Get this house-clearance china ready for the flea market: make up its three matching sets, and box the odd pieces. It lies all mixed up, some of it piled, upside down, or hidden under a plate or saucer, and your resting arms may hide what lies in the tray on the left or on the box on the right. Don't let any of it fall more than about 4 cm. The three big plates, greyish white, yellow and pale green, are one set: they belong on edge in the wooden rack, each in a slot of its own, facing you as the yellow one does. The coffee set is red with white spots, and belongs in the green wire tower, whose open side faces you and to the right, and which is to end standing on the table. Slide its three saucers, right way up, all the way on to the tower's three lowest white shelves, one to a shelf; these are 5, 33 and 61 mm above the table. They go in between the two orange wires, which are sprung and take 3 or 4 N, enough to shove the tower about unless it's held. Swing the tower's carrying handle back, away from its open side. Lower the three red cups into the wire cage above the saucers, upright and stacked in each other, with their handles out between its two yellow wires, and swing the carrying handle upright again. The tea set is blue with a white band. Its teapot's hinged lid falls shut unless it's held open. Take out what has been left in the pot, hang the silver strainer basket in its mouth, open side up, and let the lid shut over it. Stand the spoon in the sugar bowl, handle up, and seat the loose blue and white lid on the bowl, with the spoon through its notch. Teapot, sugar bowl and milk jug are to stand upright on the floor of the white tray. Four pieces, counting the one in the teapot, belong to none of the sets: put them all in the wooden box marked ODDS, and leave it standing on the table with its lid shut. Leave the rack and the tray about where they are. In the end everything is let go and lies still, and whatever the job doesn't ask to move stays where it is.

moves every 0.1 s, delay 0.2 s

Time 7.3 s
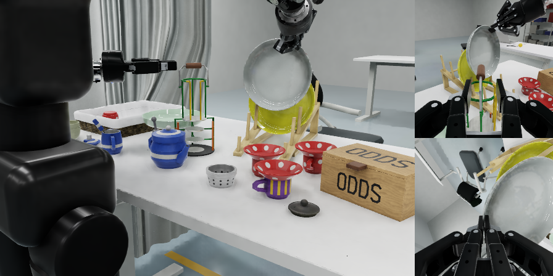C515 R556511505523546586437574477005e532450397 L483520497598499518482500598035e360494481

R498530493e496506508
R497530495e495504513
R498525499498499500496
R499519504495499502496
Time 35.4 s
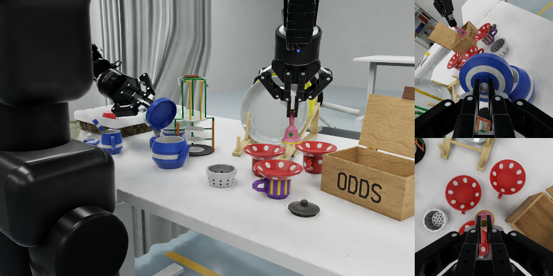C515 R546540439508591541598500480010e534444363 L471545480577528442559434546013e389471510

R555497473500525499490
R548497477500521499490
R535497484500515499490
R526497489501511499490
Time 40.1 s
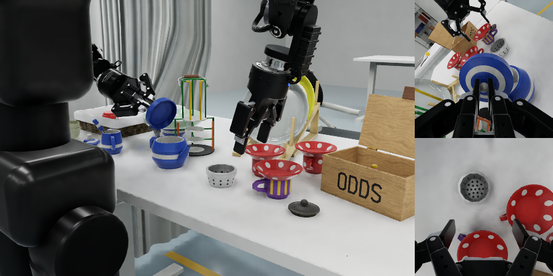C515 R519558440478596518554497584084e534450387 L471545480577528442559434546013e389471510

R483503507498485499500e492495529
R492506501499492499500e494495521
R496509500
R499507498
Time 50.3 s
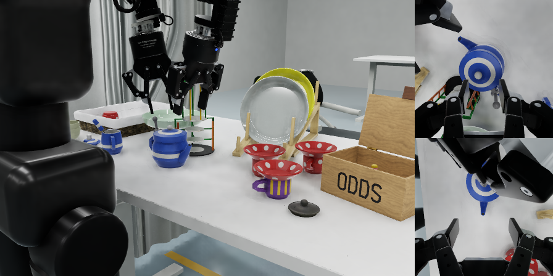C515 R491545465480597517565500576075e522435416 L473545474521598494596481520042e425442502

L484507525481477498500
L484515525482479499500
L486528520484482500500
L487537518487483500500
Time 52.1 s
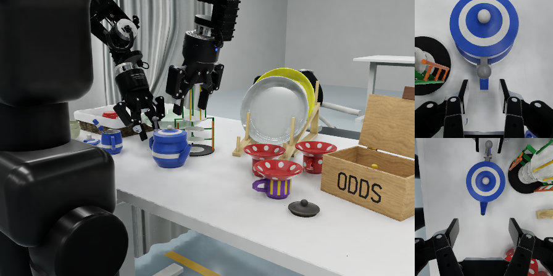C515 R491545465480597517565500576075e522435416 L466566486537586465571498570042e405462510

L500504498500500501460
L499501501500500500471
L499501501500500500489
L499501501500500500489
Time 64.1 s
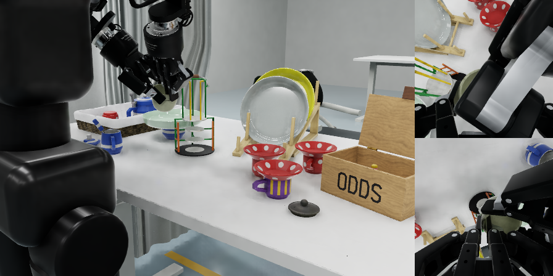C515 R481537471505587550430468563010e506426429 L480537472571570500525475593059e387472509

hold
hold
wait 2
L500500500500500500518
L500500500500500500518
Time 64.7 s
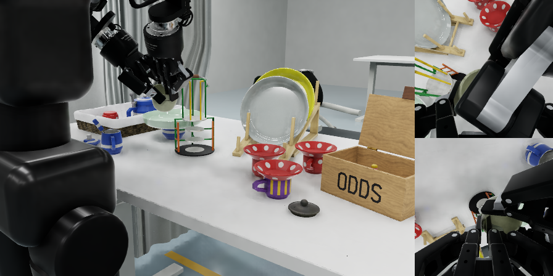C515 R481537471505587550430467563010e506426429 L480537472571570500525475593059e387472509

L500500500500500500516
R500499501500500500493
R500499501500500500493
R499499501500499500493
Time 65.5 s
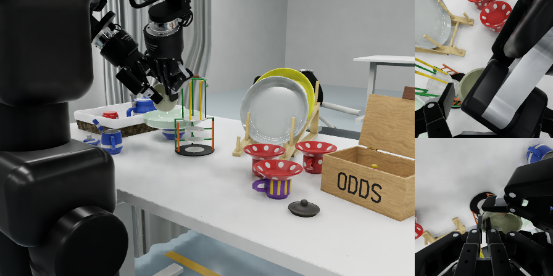C515 R481537471505587549429468563007e506426429 L479536472571570500525475593076e387472509

R522500489498508501493e519501486 L476484511503501502500
R540501478496513501493e529500476 L481500524508504507500e496467510
R550502472495517502493 L486515535511507511500e508463511
R558503467494520501493 L490522553516510514500
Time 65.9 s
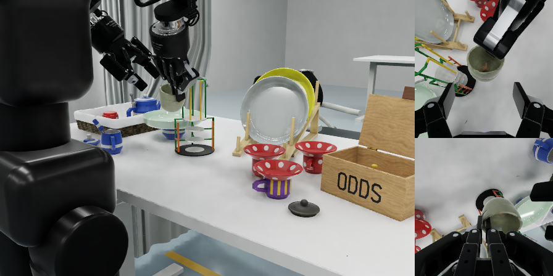C515 R487537468508588547434469568007e510426426 L470531474569573500528474592076e381465511

R561503465494522501493 L488526560519512516500
R562503464494522502493 L486529564520512518460
R563503465494522502493 L486529562519512518460e534476502
R564503465494522501493 L489525554517511516460e536480499
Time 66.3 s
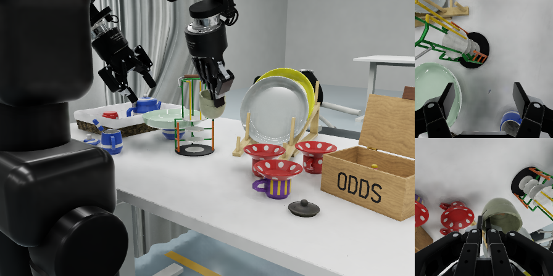C515 R509538455517592536455475586007e520424414 L463542493551585507549464579070e386453514

R564503465494522501493 L494519547516511513479
R563503464494522501493 L497514532511508509490
R562503464494522501493 L496512521507505507500
R562503464494522501493 L499506510503503504500e515495497
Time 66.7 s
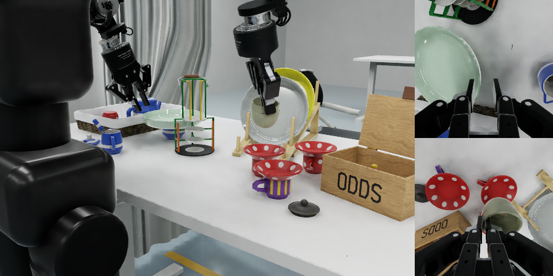C515 R534540442524595521483482597007e527422403 L457552514534592521568461562026e397447514

R562503463494522501493e510512480 L501502503e512493498
R562504462494521501493e509516485 L504498502
R560505462494521501493 L502499501
R555504466494519501493
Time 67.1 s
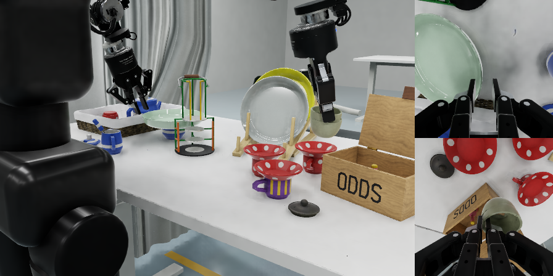C515 R559541428526596505513491599007e530425396 L456554518530592523572462558024e402445513

R549504469495517501493
R535504478496512500493 Le509493498
R524504484497509500493 Le510492497
R510504493499504501493 L503498501
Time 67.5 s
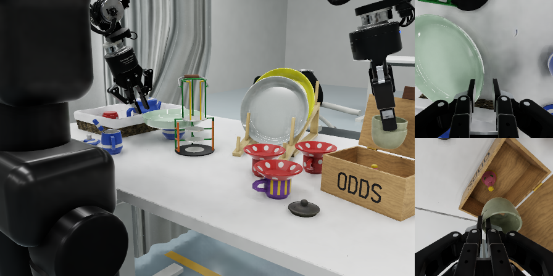C515 R581542415524597492538499593007e533433394 L456555518530592523572462558024e402445513

R504502497e499503506
R499502500e498500506 L498501500
hold
hold
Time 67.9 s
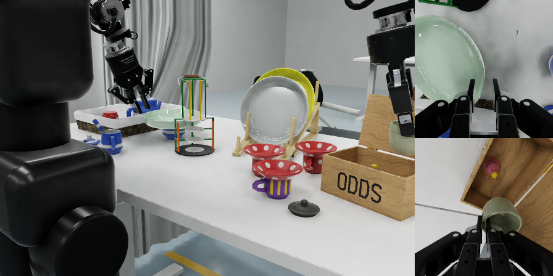C515 R585543412523597489543500590007e533438396 L456554518530592524572462558024e404444513

hold
hold
hold
hold
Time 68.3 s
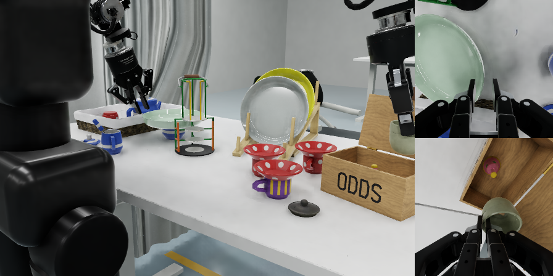C515 R585543413523597489542500591007e533438396 L456554518530592524572462558024e404443512

R500510500
R500520501
R498528500
R497530500
R497531499
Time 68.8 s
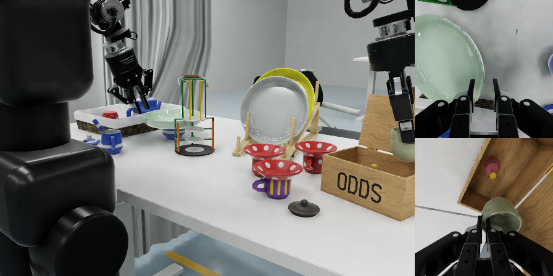C515 R586546413524597489543500590007e533441397 L456554518530592524572462558024e405443512

R497531499
R497528499
R496526499
R497520499
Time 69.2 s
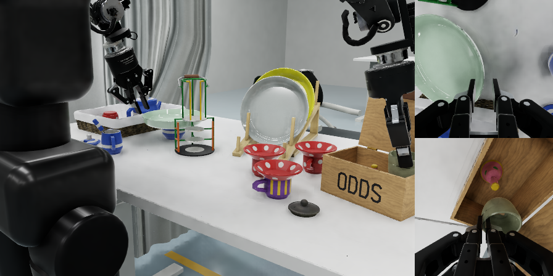C515 R586558413524597489543500590007e531454399 L456554518530592524572462558024e405443512

R497515499
R497508499499500500514
R497504499500500500511
R498502500500500500509
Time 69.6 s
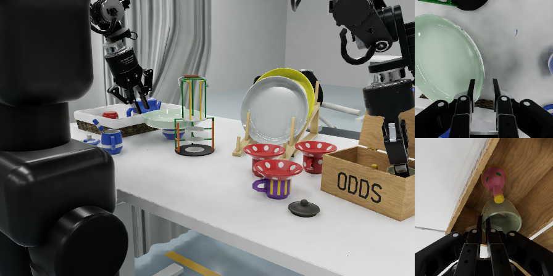C515 R586565413524597489543500590008e529462399 L456554518530592524572462558024e405443512

Re498501503
hold
hold
hold
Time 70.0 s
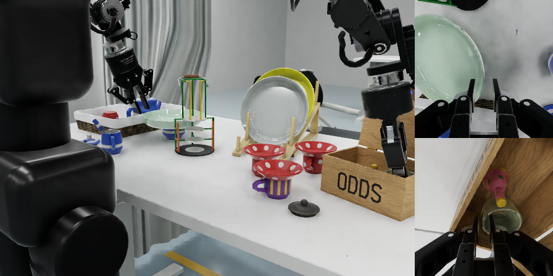C515 R585565412523597489543500590017e528462400 L456554518530592524572462558024e405443512

hold
hold
hold
hold
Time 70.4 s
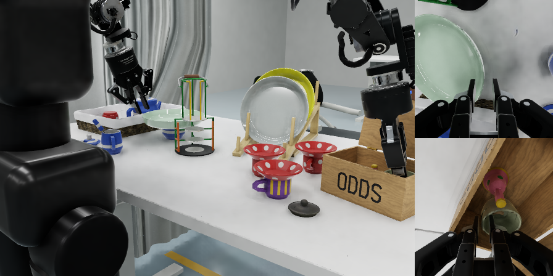C515 R585565413524597489543500590017e528462400 L456554518530592524572462558024e405443512

R499486503 L502506502
R499471506 L503513504
R498465504 L503518504
R494469501 L502518504
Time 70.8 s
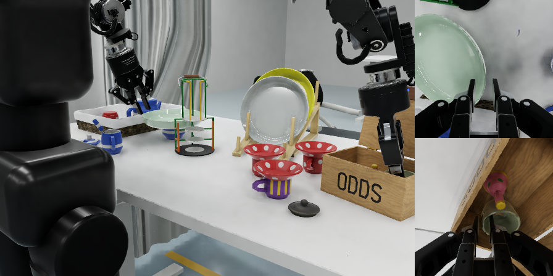C515 R584563414523597488542501591017e529458401 L457556519531592524572461558024e405444512

R494483499 L502517503
R500493499 L502516503
R501499497 L501510501500500500476e508504497
R501500497 L499504499500500500476e506500498
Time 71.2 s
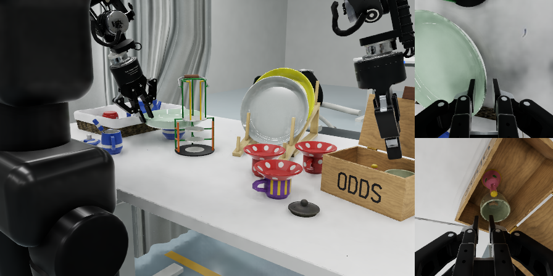C515 R582553415523597489542500591017e531445401 L458562521531592524572461558024e408449511

R501500498 L500500499500500500487
R501500498 L500501498500500500495
R501500498 L499501497500500501495
R501500498 L499501497499501501495
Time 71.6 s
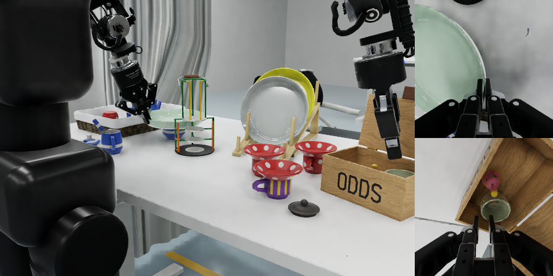C515 R582553415523597489542500591017e531445401 L459563522531592525571460558006e409449511

L499501497
L498501498
L497501499
L498501499
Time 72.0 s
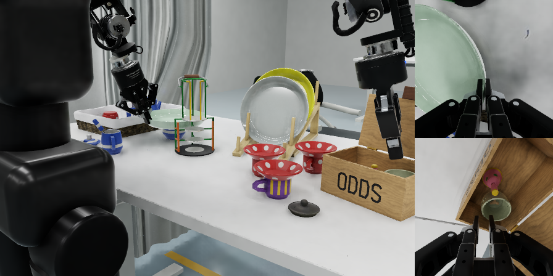C515 R582553414523597489542500591017e531445401 L459563522531592524572461557006e410449511

L498501499
L498501499
L498501499
hold
R493495507501495501506 L499495499
R486490515502490502506 L499489499
R475481529503483503500 L495476503
R468475536504478503500 L493466507
R461469544506474504500 L485453514503501498495
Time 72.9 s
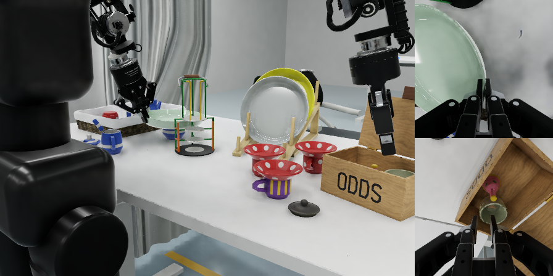C515 R578551418523597492533500594022e531440401 L457561520529593522573463558006e408446511

R458466546506472505500 L477445516503503497495
R456465548506471505500 L478442515503504497495
R456465549506470504500 L485443512503506496495
R454465550506469504500 L499448503503512495495
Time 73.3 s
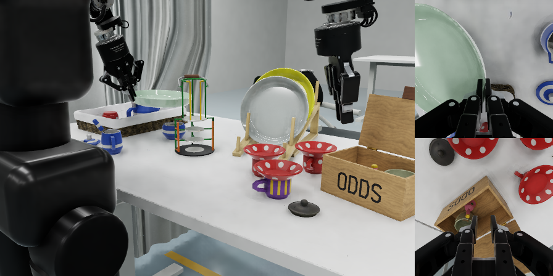C515 R562540433517598506496495600022e528426403 L448545522530593522575463555006e397433512

R454465549506469505500 L509452496504516495495
R454466548505470505500 L525457485505522494495
R455466548505470504500 L536461479505527493495
R454467548506470504500 L541465473505529494495
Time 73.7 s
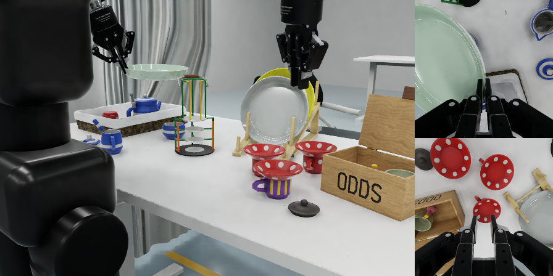C515 R546528449507598517460487591022e523416405 L445529521535592519582460542006e386420509

R455467547506470504500e492496509 L543466472506530494495
R460471541505474504500e493500510 L543479469505527495495
R466475536505478503500 L541491469504522495495
R475484525503484502500 L537509468503515496495
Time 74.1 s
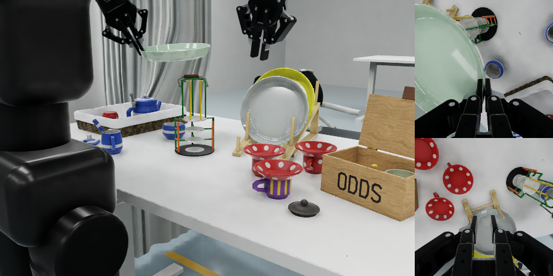C515 R525513469490597524425477561022e518413409 L461515509547588506588453501006e388414506

R481488519502489502500 L532522468502509498495
R490498510501494501500 L523523474500505499495
R495504506 L518517481500504499495e524516502
R497504502 L512507492
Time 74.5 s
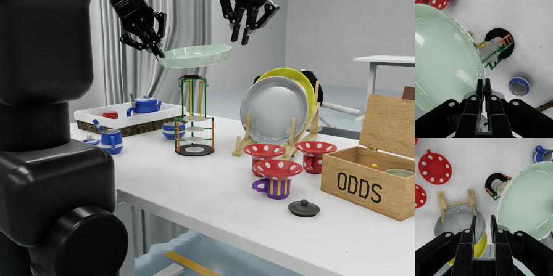C515 R517507478482595525415472544022e516413413 L473520498550586499585450483006e400416506

R497501502 L507501497
R497500502 L505498501
R497500502 L506497501
R497500502 L506496501
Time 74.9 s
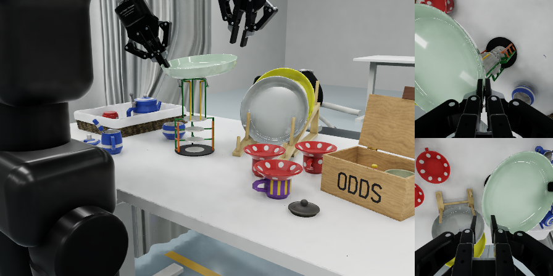C515 R516508478482595525414472543022e516414414 L475524494550587498585451481006e406419506

R497500501 L504497501
L502498501
L502499501
hold
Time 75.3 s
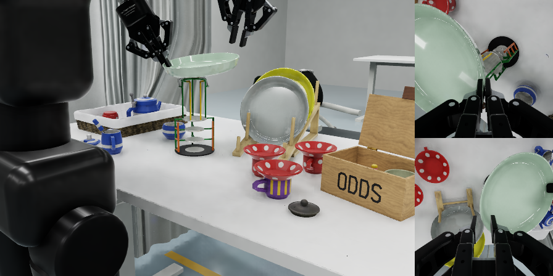C515 R516508479482595525414472543022e516414414 L476523494551586498584450481006e406420506

hold
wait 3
R499508500501500501500
R499516499503500503500
R498520498
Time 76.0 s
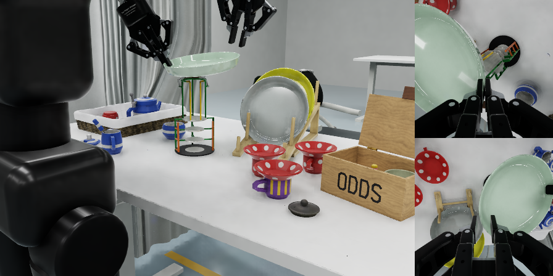C515 R516508479481595525414471543022e516415414 L477523494551586498584450481006e406419506

R499519500
R497517503
R497517504
R498510502500500500477
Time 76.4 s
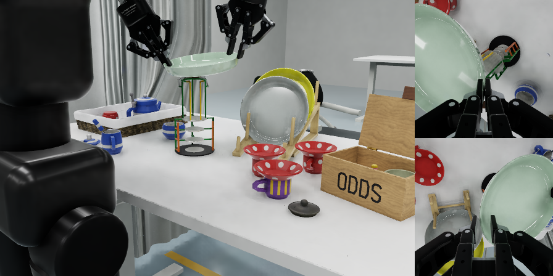C515 R515514479479594528415468542022e518418414 L477523494551586498584450481006e406419506

R499504500500500500477
R500500500500500500487
R498499501500500501495
R498499501500500501495
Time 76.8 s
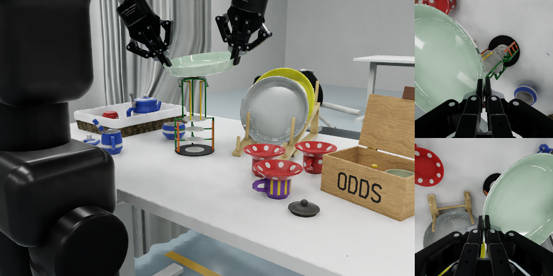C515 R515519480480594527415469542006e518421416 L477523494551586499584450481006e406420506

R498500501500500501495
R498500501
R498500501
R498500501
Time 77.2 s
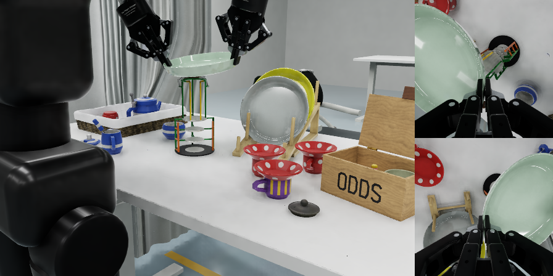C515 R515518480479594527415469542005e518421416 L477523494551586499584450481006e406419506

R498499501
R498499501
R498500501
R498500501
R498499501
R498499501 L500499499500500500518
R498500501 L500499499500500500518
L500499499500500500514
R502500499
R502500499 L498501500
R502500499
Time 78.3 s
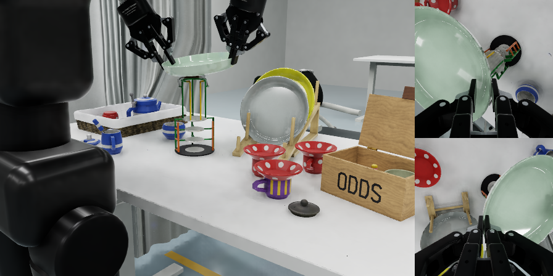C515 R513518480478594527415468542005e518421416 L477522494551586499584449481022e405419506

R502500499
L492489500
L486477501
R506495498504497495495 L485473501497498497540
R510491497508494490495 L485477501494495496540
R513487493512491486495 L487494499487489493540
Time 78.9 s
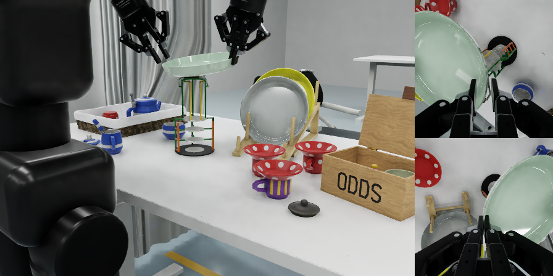C515 R514518480480594528414469541005e518420415 L473518494551586498584450481028e400417506

R516487489516489482495 L491509498481484489533
R517488487517488480495 L488520496476481488521
R517489487516488481495 L487522495475480489510
R518493492516489482495 L488522496475480489500
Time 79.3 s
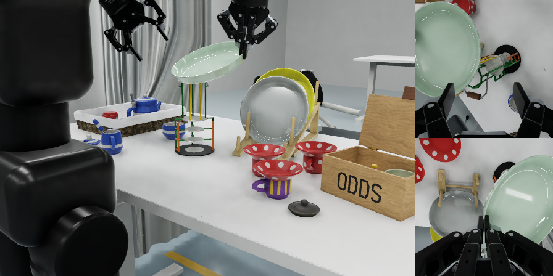C515 R520515478494591541405482526005e520414408 L470515492560579492580439500076e389418508

R520498495515490482495 L490523496475481489500
R525507503516489481495 L492524500476481490500
R531514510517488480495 L495523502477481490500
R537521516516488480495 L501523504476481489500
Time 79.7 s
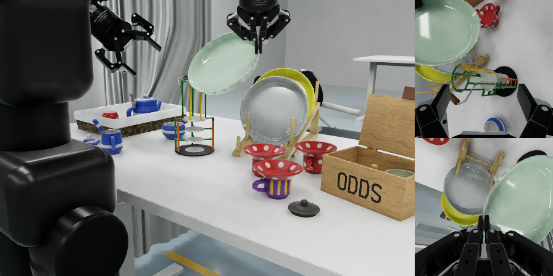C515 R528512476510578562400507507005e522411400 L468522489577562484562434542085e380431512

R538524521516488479495 L504525504475481489500e495548501
R534524520514489481495e513554507 L509526506475481489500e497553498
R528523516511490485495e511554499 L511528507474480489500
R523516511509494490495 L515527507475481489500
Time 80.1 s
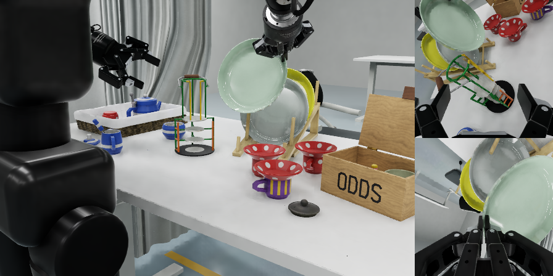C515 R545517485517551584409540493005e527427405 L471529491591539490531448580085e378449513

R517513507506497492495 L518526506475482489500
R504507506503498496495 L519523507477483489500e501554480
R500503502e505511488 L518522506478484489500e498553475
R498501501e507508484 L509521504482487493500
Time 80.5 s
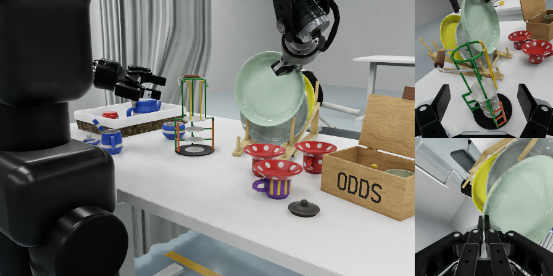C515 R553523489516539591416554492005e530442405 L479536496598521505500477597085e381468510

R505500497 L507516500488491496500
R503501498 L505506500495496497500
L502503499e495509493
Le494505496
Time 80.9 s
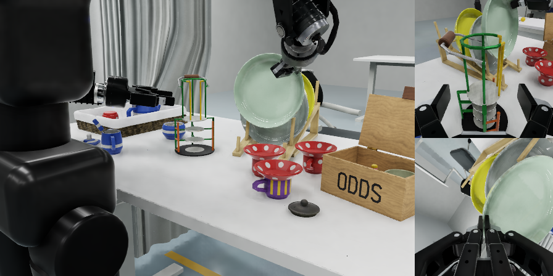C515 R553523490516539591417555491005e531444402 L483541498597514517483498599085e382481504

L498503501
L498502501
L499501501
hold
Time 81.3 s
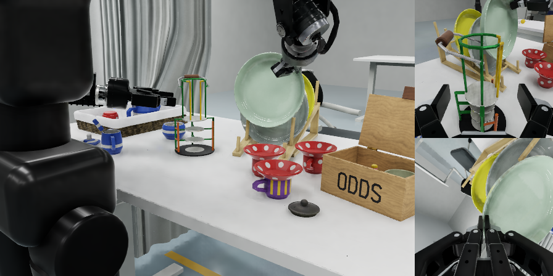C515 R553523490516538591417555491005e531444402 L484542497598513517483500599085e381483502

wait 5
R498509497
R497518494
R495526494
R495528496e500527493
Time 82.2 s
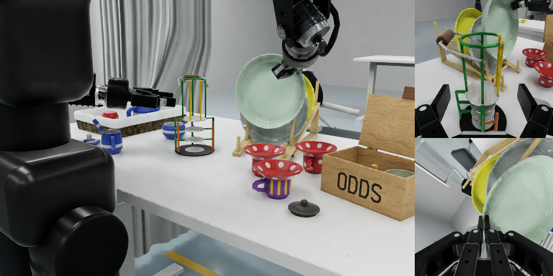C515 R553525489516538591417555492005e531446401 L484542498598513517483500598085e381483502

R496525498497499502495e500524491
R499522497496500503495
R503515501495501503495
R500513505494500504495
